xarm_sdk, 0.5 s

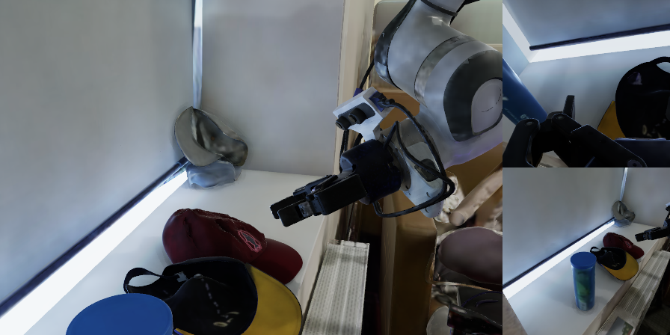R 459 24 192, 78 50 -37, 39 -86 -33, 86. Camera 313 509 420, 33 -89 -30, -94 -35 0
arm.set_servo_cartesian([459.3, 23.5, 192.5, -138.7, -60.5, -12.8])
arm.set_gripper_position(850)

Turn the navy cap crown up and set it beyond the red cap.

arm.set_servo_cartesian([416.7, -10.1, 114.2, -131.6, -39.3, -43.5])
